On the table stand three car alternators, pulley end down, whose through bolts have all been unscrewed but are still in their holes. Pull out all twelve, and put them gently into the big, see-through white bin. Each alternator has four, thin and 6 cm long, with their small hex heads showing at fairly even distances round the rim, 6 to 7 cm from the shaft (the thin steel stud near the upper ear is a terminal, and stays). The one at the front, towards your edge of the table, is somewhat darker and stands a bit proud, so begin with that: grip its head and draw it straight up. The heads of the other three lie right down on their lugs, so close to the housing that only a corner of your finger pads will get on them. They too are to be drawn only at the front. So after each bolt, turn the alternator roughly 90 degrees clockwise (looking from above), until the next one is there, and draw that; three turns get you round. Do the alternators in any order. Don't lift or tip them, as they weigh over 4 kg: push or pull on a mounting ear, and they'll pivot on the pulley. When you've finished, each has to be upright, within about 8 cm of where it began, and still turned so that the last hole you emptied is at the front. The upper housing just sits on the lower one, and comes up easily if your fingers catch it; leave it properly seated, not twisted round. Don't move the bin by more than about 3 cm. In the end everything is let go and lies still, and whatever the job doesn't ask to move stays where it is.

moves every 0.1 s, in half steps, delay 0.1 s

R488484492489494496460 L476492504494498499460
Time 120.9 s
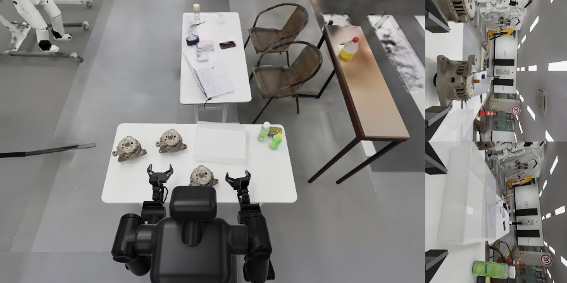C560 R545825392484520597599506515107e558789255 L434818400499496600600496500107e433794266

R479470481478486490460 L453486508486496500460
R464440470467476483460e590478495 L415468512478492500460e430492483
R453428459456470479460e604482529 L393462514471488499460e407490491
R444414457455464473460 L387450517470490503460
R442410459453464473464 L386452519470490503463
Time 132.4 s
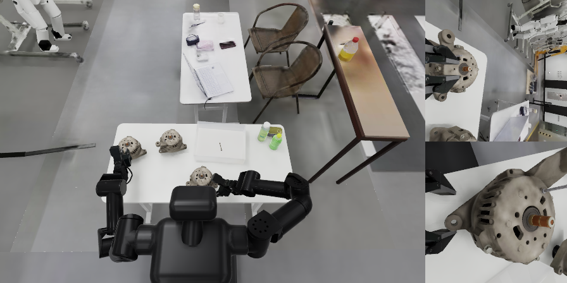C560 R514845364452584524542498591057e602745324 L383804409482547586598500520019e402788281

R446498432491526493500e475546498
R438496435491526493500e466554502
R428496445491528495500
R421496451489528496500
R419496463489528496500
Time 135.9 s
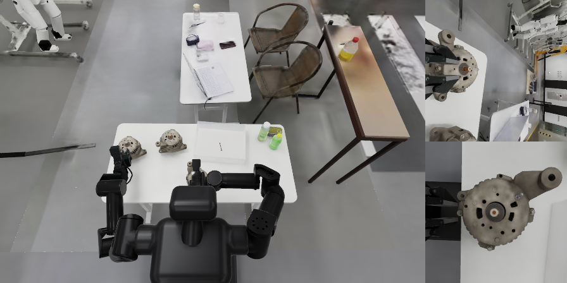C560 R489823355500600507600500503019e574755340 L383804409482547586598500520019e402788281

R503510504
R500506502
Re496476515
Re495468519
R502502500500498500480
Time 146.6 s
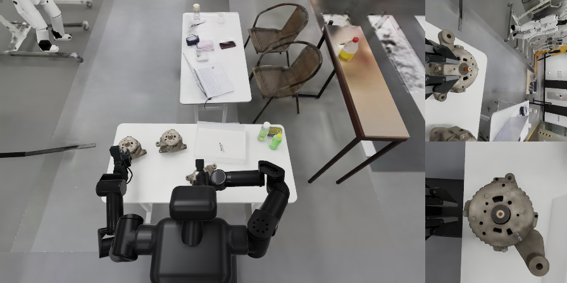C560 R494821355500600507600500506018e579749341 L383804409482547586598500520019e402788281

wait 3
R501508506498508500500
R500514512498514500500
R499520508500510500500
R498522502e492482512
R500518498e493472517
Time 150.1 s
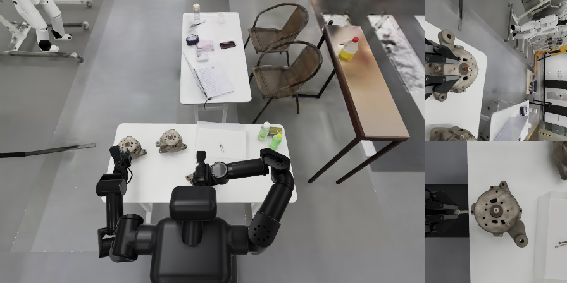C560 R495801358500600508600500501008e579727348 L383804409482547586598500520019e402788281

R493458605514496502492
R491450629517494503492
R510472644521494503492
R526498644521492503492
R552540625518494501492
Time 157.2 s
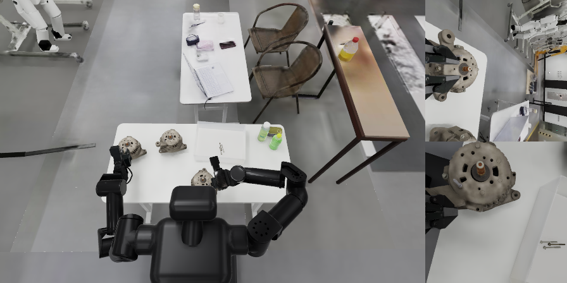C560 R516821362496598518596499526000e597738333 L383804409482547586598500520019e402788281

R478504455494502501500e494520499
R479504461494500501500
R496482478
R510460490
R504442499500502500500
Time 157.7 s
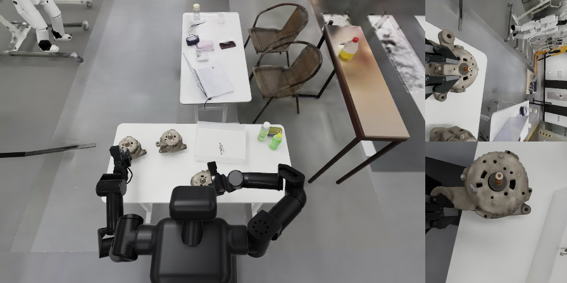C560 R514819353496599513597500525000e596740333 L383804409482547586598500520019e402788281

R490436500500506500500
R445448489498514500519
R412464484496520501519e430498556
R402512472492520501515e413514559
R417548478494520499500
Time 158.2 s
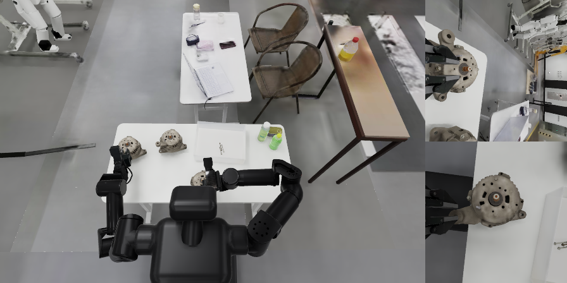C560 R503808352498599510599501511016e590738338 L383804409482547586598500520019e402788281

R449560486494512499500
R474552492496504499500
R492530499e480492514
R495512497e488484512
hold
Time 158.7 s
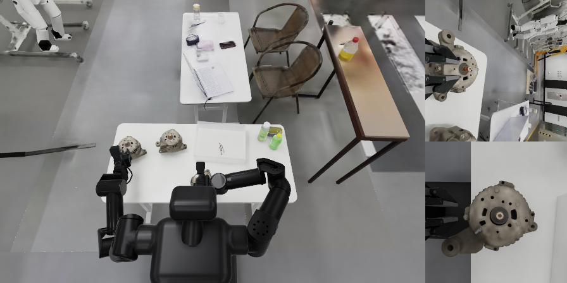C560 R494818350499600507600500502018e579743344 L383804409482547586598500520019e402788281

hold
hold
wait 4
R509516503
R517532507500496500500
R519536505
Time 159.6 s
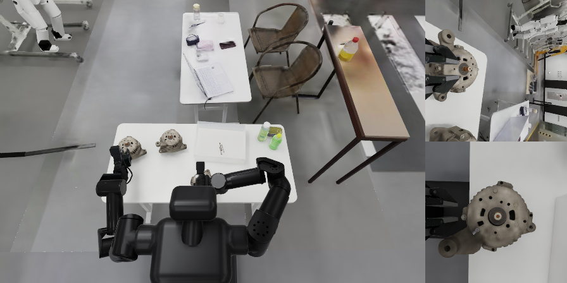C560 R495820350499600508600501504018e578741344 L383804409482547586598500520019e402788281

R512532502e497490505
R504520499e491484510
R503508504
R501502504
hold
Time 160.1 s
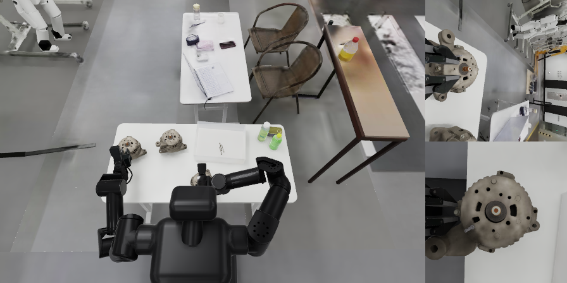C560 R496825351499600507600500505018e578740345 L383804409482547586598500520019e402788281

R500502500500500500482
R500502500500500500482e497490505
R500502500500500500489e497490505
R500502500500500500492
R500502500500500500492
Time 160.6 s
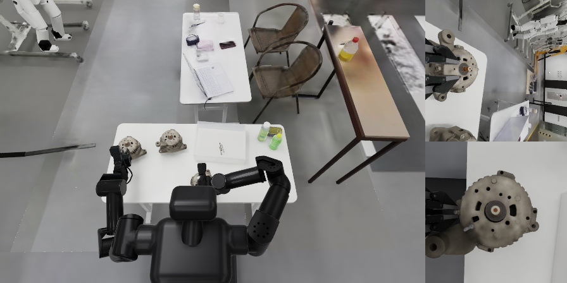C560 R497825351500600508600500505008e578739345 L383804409482547586598500520019e402788281

R500502500500500500492
R502494500
R502484500
R502462500
R500444502
R500426502e509452507
R499416504e509442507
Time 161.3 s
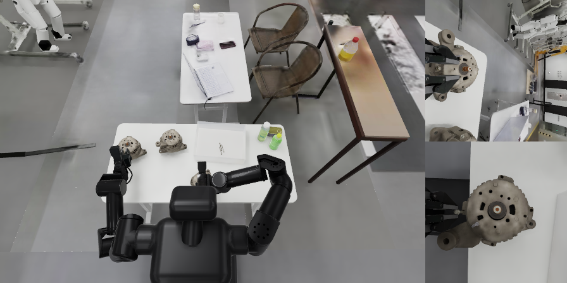C560 R497817350500600507600500504008e579735346 L383804409482547586598500520019e402788281

R499414506
R499420506
R499452504
R499482504
hold
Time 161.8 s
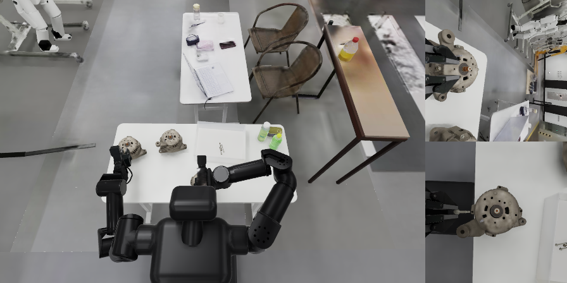C560 R497801351500600507600500505008e581725347 L383804409482547586598500520019e402788281

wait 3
R492484526504498501492
R486470551506498501492
R486458596514498502492
R488456622521496503492
R511480634525496504492
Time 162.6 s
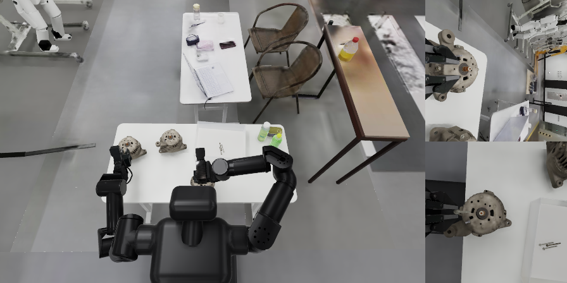C560 R495794367498599516600500508008e581722347 L383804409482547586598500520019e402788281

R532510630523494504492
R558544616518496501492
R569562606518498501492
R575574595516498499492
R576576591514498500492
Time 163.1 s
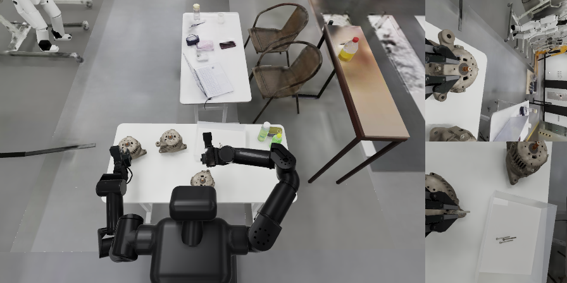C560 R505801394493594534599502514008e583721346 L383804409482547586598500520019e402788281

R575576593516498501492
R577576593516498501492e507544491
R576578591514498500492e499548494
R574578589514500502492
R565576584514498502492
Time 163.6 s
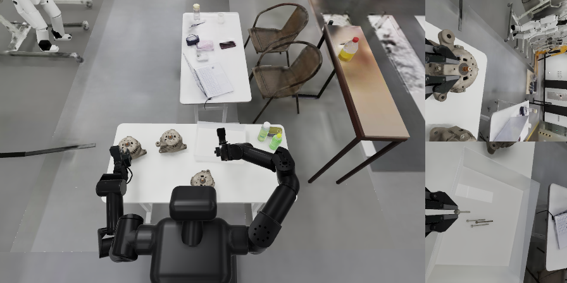C560 R524820422490586550598501518008e584730344 L383804409482547586598500520019e402788281

R562578577514496500492
R539578552508498499492
R519578527
R502562510
R500546502
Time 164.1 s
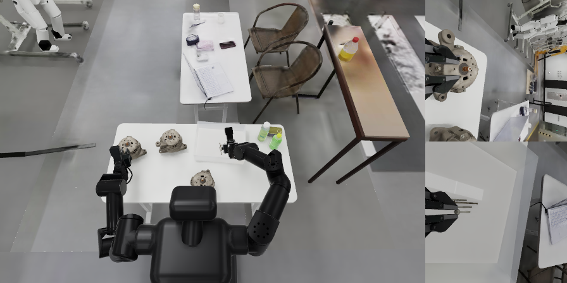C560 R532837435489583555598501520008e577739346 L383804409482547586598500520019e402788281

R500524498
R499512496
hold
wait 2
R500502500500500500514
R500502500500500500511
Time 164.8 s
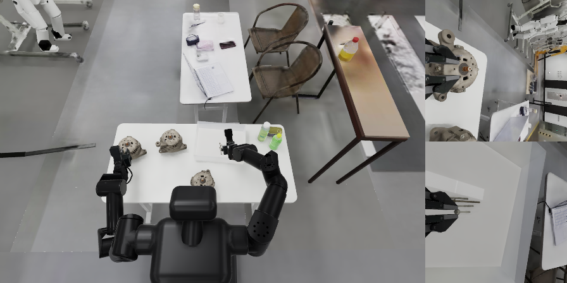C560 R532840435489583555598500520009e575741346 L383804409482547586598500520019e402788281

R500496500500500500508
R500494500
R503466493
R506438487
R534410472509502503500
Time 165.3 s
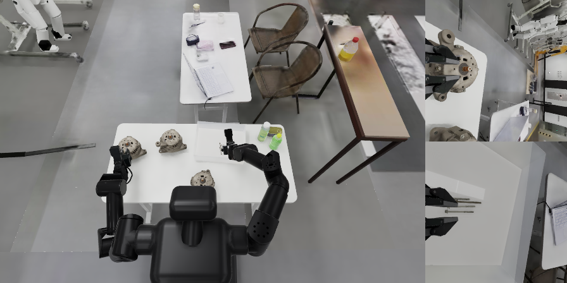C560 R533836433489583554598500520018e579739344 L383804409482547586598500520019e402788281

R560398457515502504500
R586404443515504504500
R589406440517504503500
R587414441517504503500e600478396
R584420443515504504500e585484392
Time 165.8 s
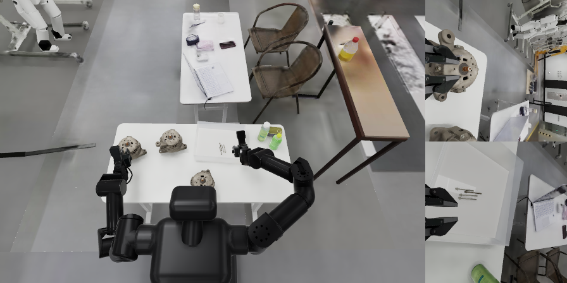C560 R548813421488576564598499519018e603728330 L383804409482547586598500520019e402788281

R562442457511504504500
R544462470507504503500
R518478487
R506490497
R498496500
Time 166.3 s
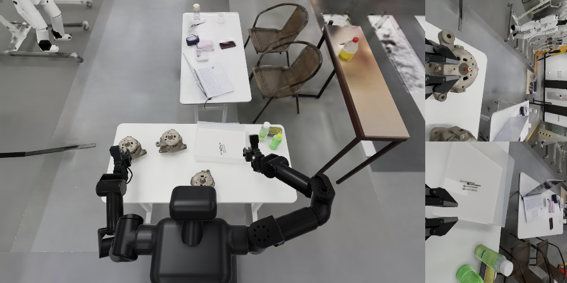C560 R560803413488571570599500516018e614725314 L383804409482547586598500520019e402788281

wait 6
L495526509
L491550520
L493570519
L496570515
L499558506
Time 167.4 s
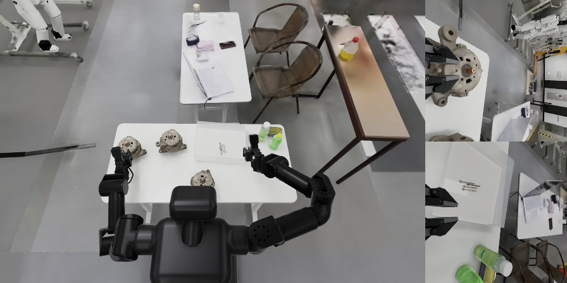C560 R559803413488571570599500516018e614725314 L381813413481546587598500521019e403788282

L504542501
L504522501
L504512499
L502506502
L504504499
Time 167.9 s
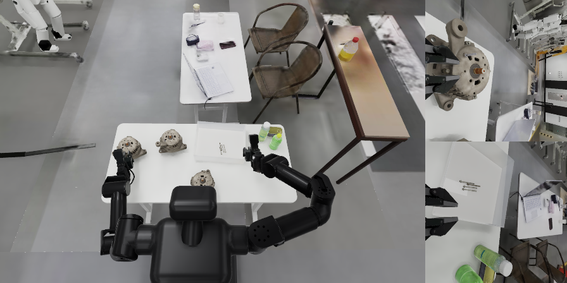C560 R559803413488571570599500516018e614725314 L380820413482547586598500521019e404788282

L504504499500502498481
L504502501502502498481
L502502500500500500489
L500502498500500500491
L502502500500500500491
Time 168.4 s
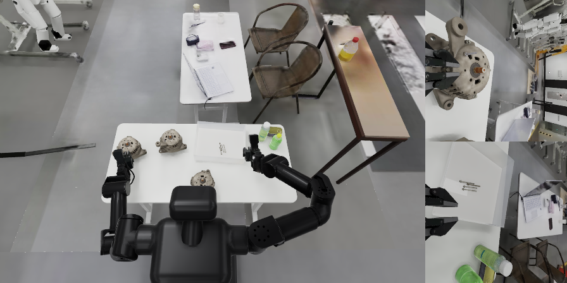C560 R559803413488571570599500516018e614725314 L381820413482547587598500520009e404788282

L502502500500500500491
L502494500
L502484500
L500460500
L498440500
L498418502
L496410503
